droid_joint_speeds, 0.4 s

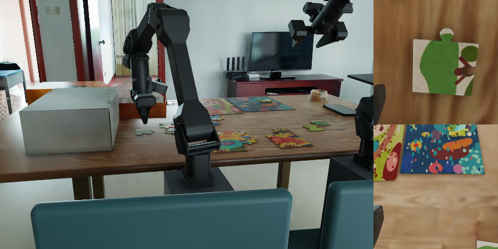R joints 1 70 74 -45 0 1, 352 -225 285, 76 2 -66, 1 -100 -2, 85. L joints 15 118 91 -63 2 101, 380 330 57, 2 -2 -100, -100 -7 -2, 86. Camera -637 382 333, 94 -19 -29, -19 -98 0

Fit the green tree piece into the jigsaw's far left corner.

[0.00, 0.00, 0.00, 0.00, 0.00, 0.00, 0.01, 0.01, 0.05, -0.02, 0.04, -0.03, 0.09, 0.00]
